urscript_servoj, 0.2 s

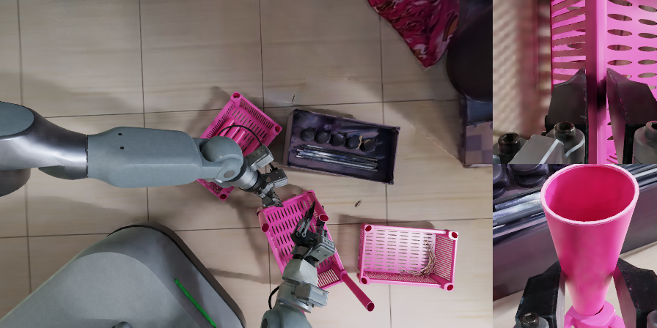R joints -78 75 2 99 11 -19 9, 437 -33 167, 78 30 -54, 35 -94 -1, 25. L joints 38 -52 39 -72 -85 30 14, 366 13 66, 11 -74 -66, -23 -67 71, 10. Camera 366 187 750, 0 -1 -100, 76 -65 0
servoj([-1.3677, 1.3100, 0.0275, 1.7233, 0.1976, -0.3305, 0.1589]) # right
rq_move(192) # right
servoj([0.6672, -0.9149, 0.6866, -1.2597, -1.4905, 0.5183, 0.2417]) # left
rq_move(229) # left

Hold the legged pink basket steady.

servoj([-1.3031, 1.3108, 0.0049, 1.7360, 0.2412, -0.4845, 0.1862]) # right
rq_move(255) # right
rq_move(255) # left
